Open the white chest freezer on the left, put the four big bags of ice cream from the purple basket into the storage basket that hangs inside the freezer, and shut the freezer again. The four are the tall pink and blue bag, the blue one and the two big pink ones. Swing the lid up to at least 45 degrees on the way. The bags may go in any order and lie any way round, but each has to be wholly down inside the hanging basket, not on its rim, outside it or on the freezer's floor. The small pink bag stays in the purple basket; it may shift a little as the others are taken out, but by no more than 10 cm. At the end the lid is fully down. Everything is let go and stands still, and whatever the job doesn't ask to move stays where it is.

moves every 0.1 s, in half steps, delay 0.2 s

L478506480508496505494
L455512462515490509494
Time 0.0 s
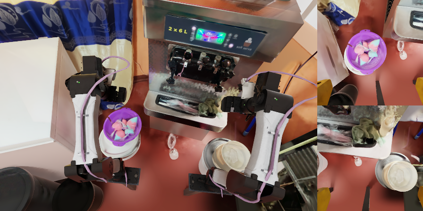C558 R590649343506587548600499490094 L454647355503587549600501491094

L452506457519490512500
L446488457531490517492
L441486463534490519492
L433496460532488519500
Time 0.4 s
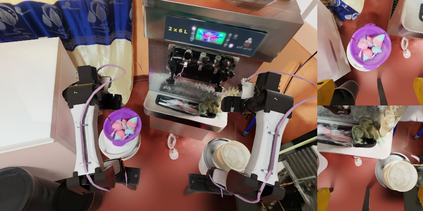C558 R590649343506587548600499490094 L449652349499587549600503496089

L450492473529494517500
L454488478528498519492
L450490475530500521492
L439494464532496521495
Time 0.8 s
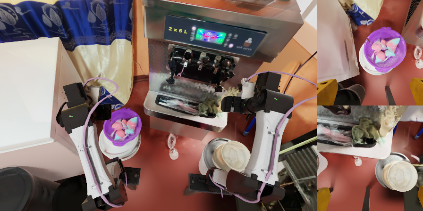C558 R590649343506587548600499490094 L438653339486580559599512508080

L456488476528502521500
L460484478526508526492
L458486478523510530493
L443494465523504534500
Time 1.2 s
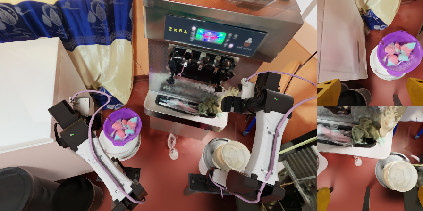C558 R590649343506587548600499490094 L429655331474572564597518519072

L462488480519508530500
L465482483515512537494
L460482480512514543494
L454486474510508543500
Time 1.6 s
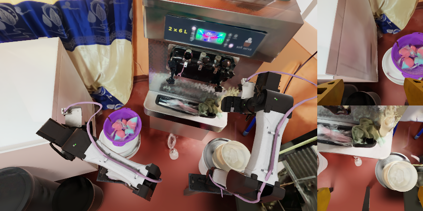C558 R590649343506587548600499490094 L420658323463566565593525528067

L449490469506508549494
L446488471503510554494
L456486478504510549500
L450488475501510554494
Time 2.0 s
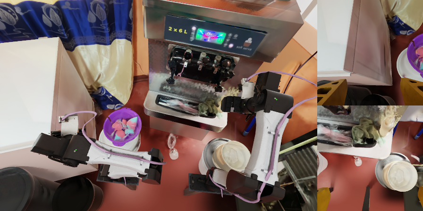C558 R590649343506587548600499490094 L413660317453559566588537529060

L444488475499514560494
L454488480499512552500
L450490479497514556495
L443492481494518562495
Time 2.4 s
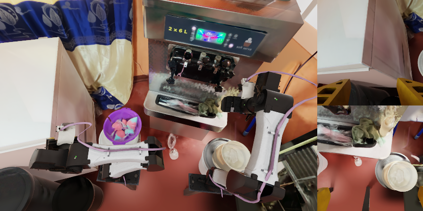C558 R590649343506587548600499490094 L404664310440548564578555531052

L455492486498516550500
L449496485493516554495
L447496487493520560495
L441512485490524565493
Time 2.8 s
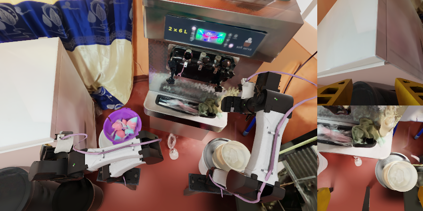C558 R590649343506587548600499490094 L397669305434537565567569528046

L439518484486526567495
L444514493482532571494
L450506499479534576500
L454506502477536576494
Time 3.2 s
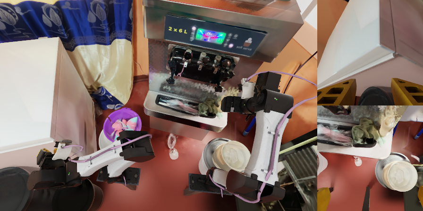C558 R590649343506587548600499490094 L388678302433527569555581522038

L459504504477536574500
L472490503480528562500
L480488504483526559500
L484488505485524553500
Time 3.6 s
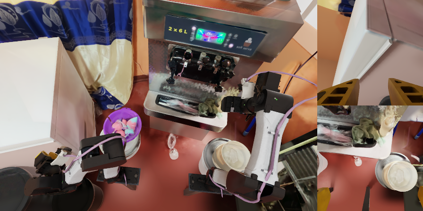C558 R590649343506587548600499490094 L380687302439517577537592509032

L484500503488522543500
L486498503489518537500
L488486501489516533500
L488482501491514531495
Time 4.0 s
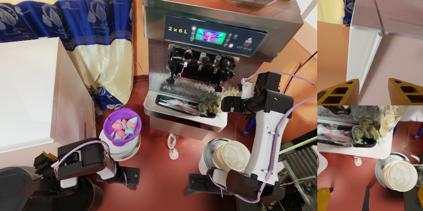C558 R590649343506587548600499490094 L377690303444511582522598502032

L488488501492514525495
L488496501494512522500
L488498501494512522500
L488500501494512522500
